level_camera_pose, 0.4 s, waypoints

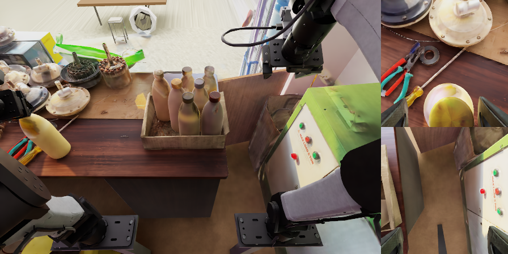R 225 291 402, 11 91 41, 99 -7 -10, 73. L -477 363 350, -25 75 62, 93 0 37, 62. Camera 568, -1 78 62, 100 2 0
R556573351511591541599493490073 L381591338475575562593500537062

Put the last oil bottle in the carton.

R556573351511591541599493490074 L382595337477577560593499537022
